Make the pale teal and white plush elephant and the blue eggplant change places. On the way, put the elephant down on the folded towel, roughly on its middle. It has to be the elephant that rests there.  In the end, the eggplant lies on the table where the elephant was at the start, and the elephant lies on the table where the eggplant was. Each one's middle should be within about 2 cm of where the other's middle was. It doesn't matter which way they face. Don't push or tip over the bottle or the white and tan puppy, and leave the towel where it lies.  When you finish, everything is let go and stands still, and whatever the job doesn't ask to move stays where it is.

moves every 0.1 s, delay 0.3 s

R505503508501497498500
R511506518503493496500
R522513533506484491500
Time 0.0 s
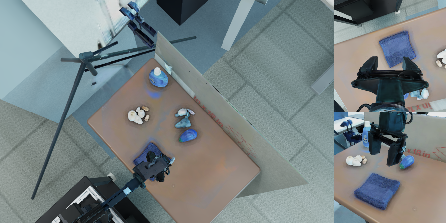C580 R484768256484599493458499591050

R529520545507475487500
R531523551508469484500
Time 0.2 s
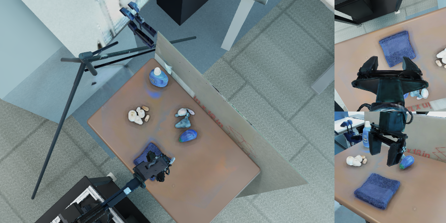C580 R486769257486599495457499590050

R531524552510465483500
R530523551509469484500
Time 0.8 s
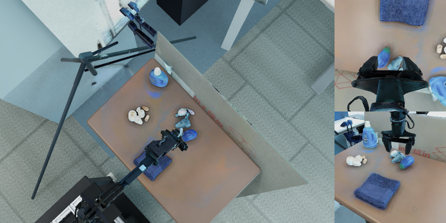C580 R507780284518597516414508550050

R500502510502497499500
R497500507
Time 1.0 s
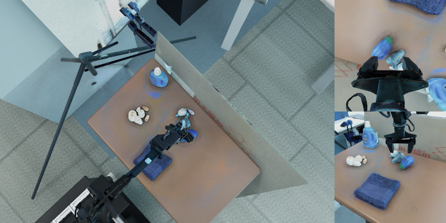C580 R510783288520596517411511544050

R498500506
R498499507
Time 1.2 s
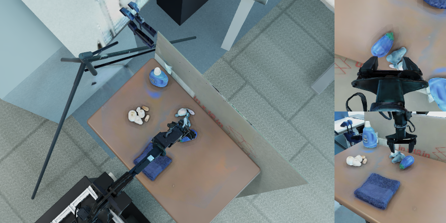C580 R511784289521596518411511543050

R497500507
R498500505
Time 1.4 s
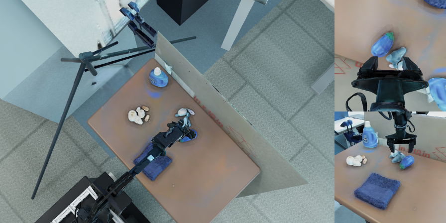C580 R511784289521596518410511543050

R499500503
hold
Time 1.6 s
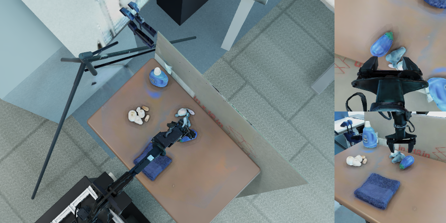C580 R510784290520596519410511543050

hold
hold
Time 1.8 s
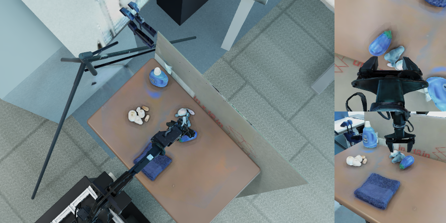C580 R510784291520596520410511542050

hold
hold
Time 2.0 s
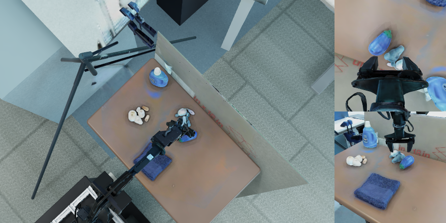C580 R510784291520596520410511542050

R502504508493499506500
R504508516486497513500
R502519516484497515500
R501527512484497514500
R500527504490499508500
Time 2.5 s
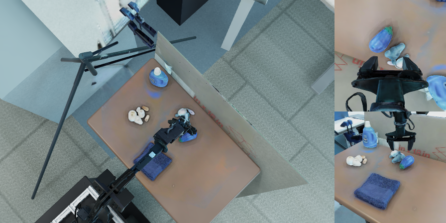C580 R512783294513598513408507539050

R500526500496500502500
R498517498
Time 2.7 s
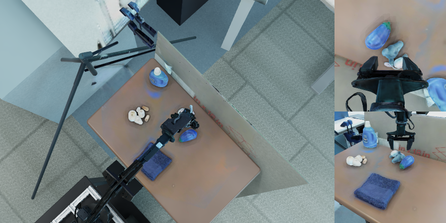C580 R512786297505600506407503537050

R500513499
R499511498
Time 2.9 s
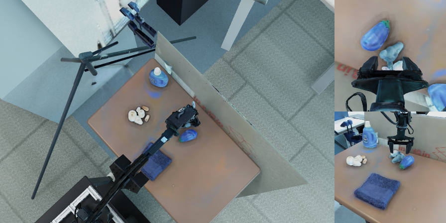C580 R513792298500600501407500536050

R499509498
R499505499499500500460
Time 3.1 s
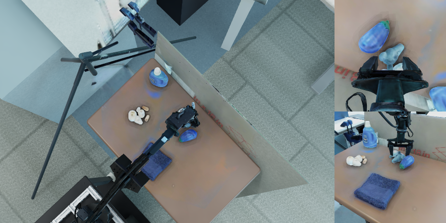C580 R513794298501600501407500536050

R499502499499500500460
R499502498499500500463
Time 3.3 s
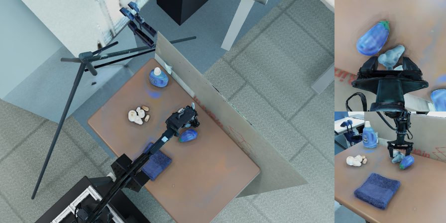C580 R513795298500600501407500536050

R500502498499500500466
R499501498499500500466
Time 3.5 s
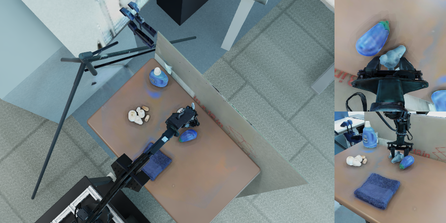C580 R513796298501600501407500536034

R499501498499500501467
hold
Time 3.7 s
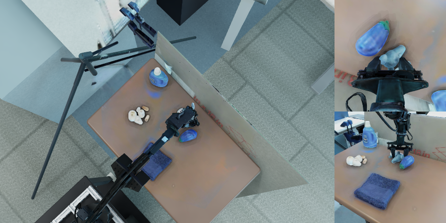C580 R513796298501600501407500536034

hold
R500501499499500500470
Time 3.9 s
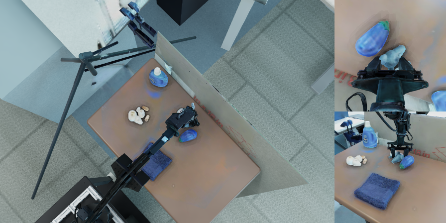C580 R513796298501600501407500536034

R500501499499500500470
R499501500500500500470
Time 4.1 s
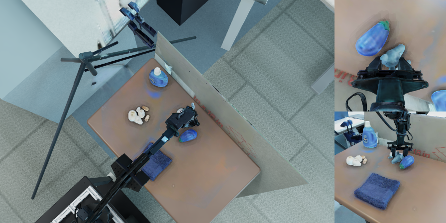C580 R513796298501600501407500536031

R499491500
R498482499
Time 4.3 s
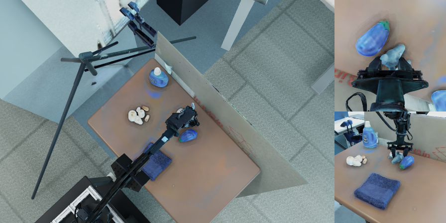C580 R513796298501600501407500536031

R491471501500501500490
R486465501500502500490
R479465487502504498490
R472473471502506498490
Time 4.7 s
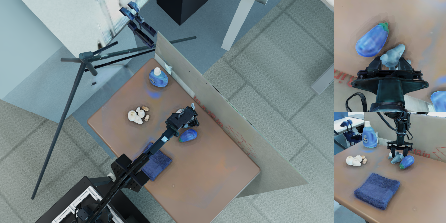C580 R511794297499600499407499536031

R472481459501508498490
R475484454502509498490
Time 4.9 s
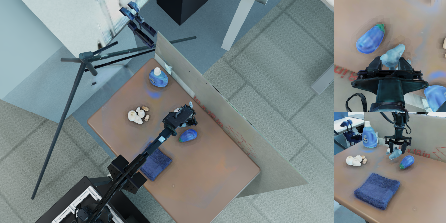C580 R506787295498600498407499537031

R476487452502509498490
R479489451501511498490
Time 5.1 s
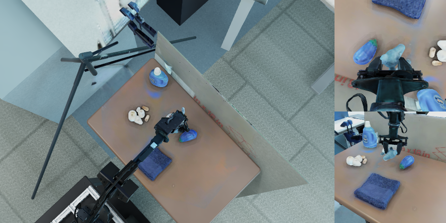C580 R499785288497600498409498541031

R482494456502510497490
R484498461502508497490
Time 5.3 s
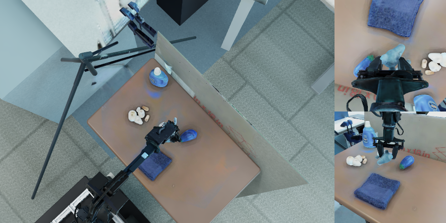C580 R493784278497600498411498546031

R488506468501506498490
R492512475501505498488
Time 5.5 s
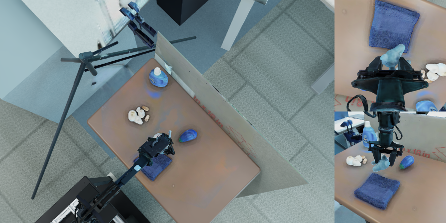C580 R488784269497600499414498551030

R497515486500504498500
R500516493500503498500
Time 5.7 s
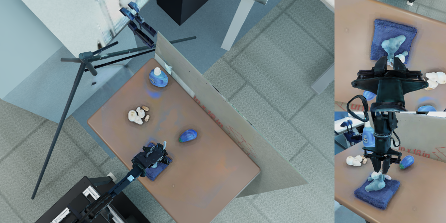C580 R485785263498600499416498555000

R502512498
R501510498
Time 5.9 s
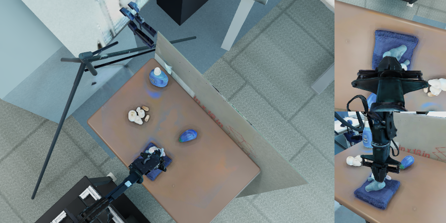C580 R483789260498600500418499557000

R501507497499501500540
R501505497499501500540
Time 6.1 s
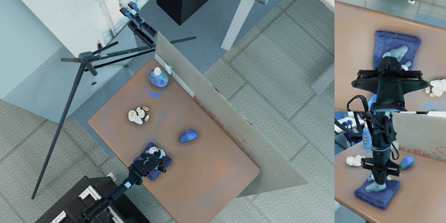C580 R484790260500600501418500557000

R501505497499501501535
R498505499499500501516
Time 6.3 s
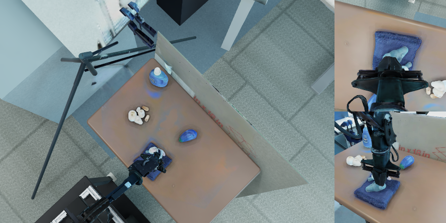C580 R484790260501600502418500558005

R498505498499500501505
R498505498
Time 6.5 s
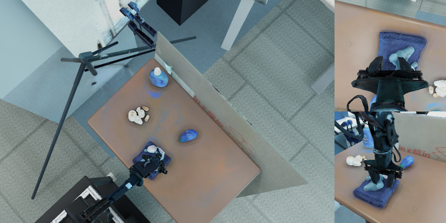C580 R485790259502600502419500559040

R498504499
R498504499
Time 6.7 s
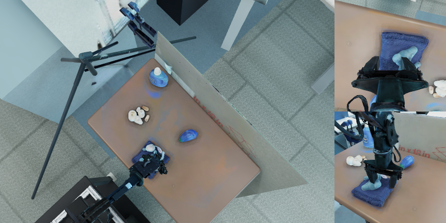C580 R485790259502600502419500559044

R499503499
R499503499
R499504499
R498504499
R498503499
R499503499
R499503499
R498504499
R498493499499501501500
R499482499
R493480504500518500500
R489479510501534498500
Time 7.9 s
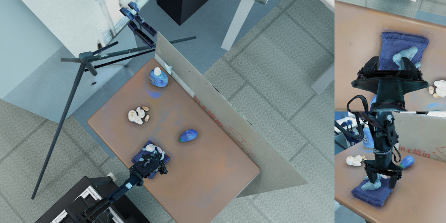C580 R485790259502600502419500559045

R488490513501532497500
R489504512501528497500
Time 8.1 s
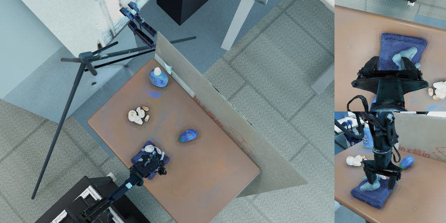C580 R484789258498600499423499564045

R494511507501515498500
R499514503
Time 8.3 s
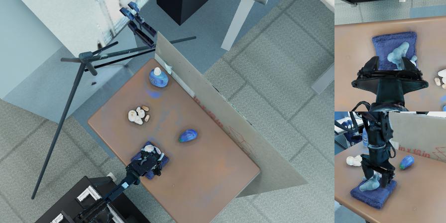C580 R481787260498600499443499582045

R502512501
R502507500
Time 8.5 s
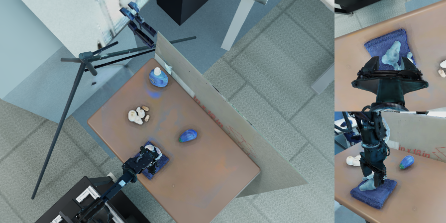C580 R478788262498600500459499591045

R502501501501500498460
R502498502501500498460
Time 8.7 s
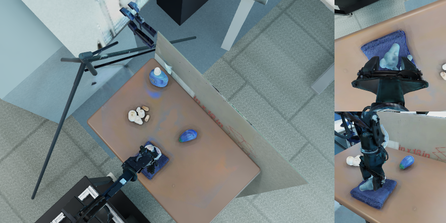C580 R478793263498600500460500592045

R503496502502500498469
R503496502501500499472
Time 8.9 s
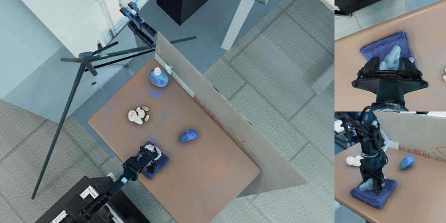C580 R478794262498600500460500592038

R503496501501500498472
R503496501501500498472
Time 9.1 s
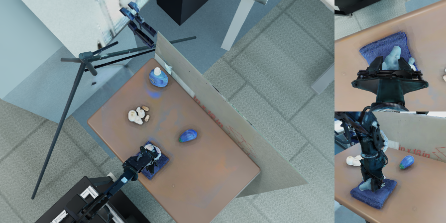C580 R478794263498600500460500592028

R502497502
R502498501
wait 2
R502490500
R502481499
R502483490
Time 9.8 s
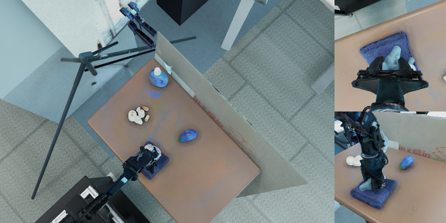C580 R478794262498600499460500592028

R505487484
R504501485
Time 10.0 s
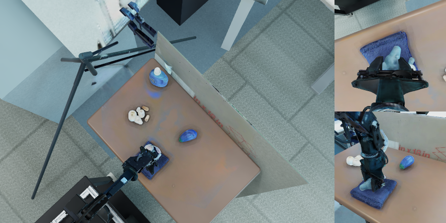C580 R478792262498600499459500591028

R503512490
R500514494
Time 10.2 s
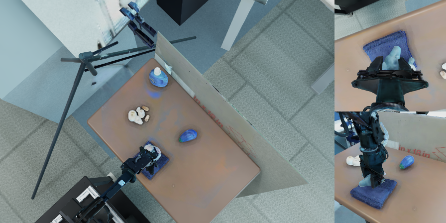C580 R479788261500600501460499592028

R500511497
R499507498500499501514
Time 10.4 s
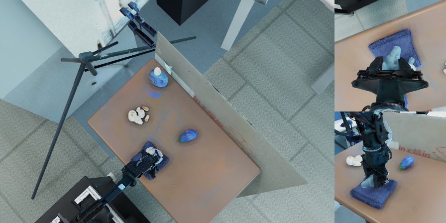C580 R479789259501600501461499592028

R500504498500499501512
R500502499500500501509
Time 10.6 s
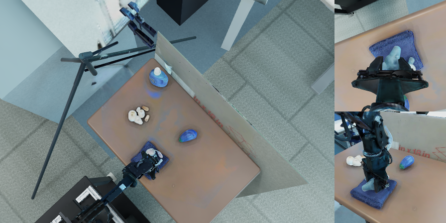C580 R480791259501600501461499592028

R499502499
R500502499
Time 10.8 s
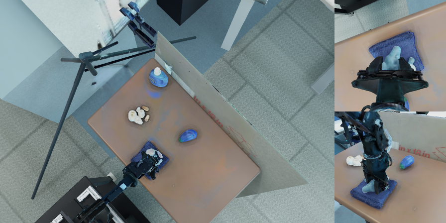C580 R480792258500600501460499592038

R500502499
R500501499
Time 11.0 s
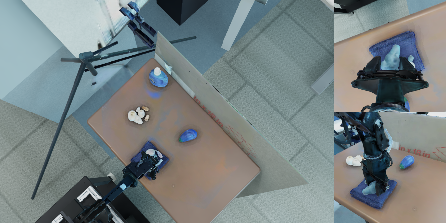C580 R480792258500600501460499592039

hold
hold
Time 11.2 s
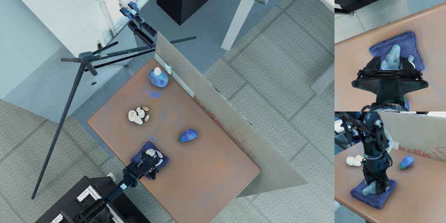C580 R480792258500600501460500592039

hold
R500491500
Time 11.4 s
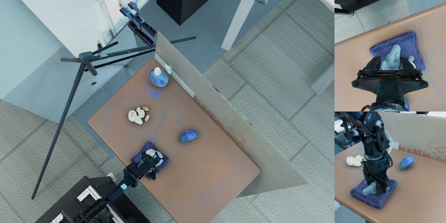C580 R480792258500600500460500592039

R500482500
R505476504501499499511
R512472509502499497511
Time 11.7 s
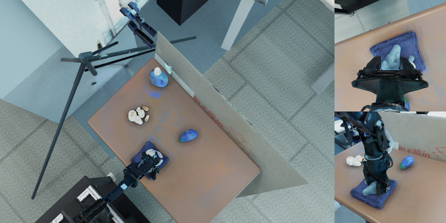C580 R480792258500600500460500592039

R529478520504497495507
R541487529505495494500
